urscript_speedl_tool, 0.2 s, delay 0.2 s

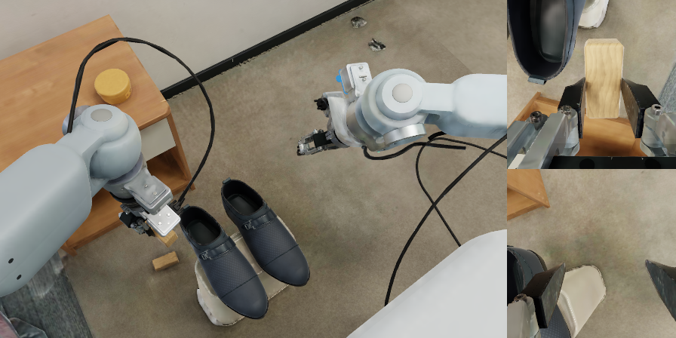R 128 775 439, -26 93 25, 94 18 30, 70. L -186 795 274, 6 100 -7, -64 -2 -77, 30. Camera 1202, 0 89 45, 100 0 0

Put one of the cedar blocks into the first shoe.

speedl(in_tool([0.011, 0.025, 0.000, -0.03, 0.01, 0.11]), a=5) # right
rq_move(51) # right
speedl(in_tool([0.054, -0.102, 0.029, -0.02, 0.05, 0.41]), a=5) # left
rq_move(209) # left
